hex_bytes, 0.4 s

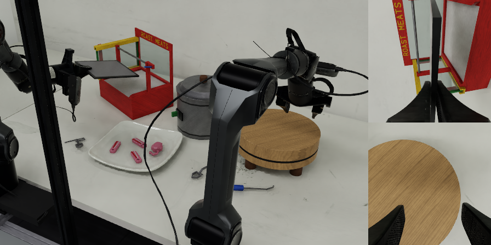R 303 520 974, 24 82 52, 90 0 -43, 62. L -307 528 1258, 63 19 76, -17 98 -10, 5. Camera 711, 0 50 87, 100 0 0

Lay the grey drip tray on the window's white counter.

8008008008008008006287E09069957EF7A77E4FFF
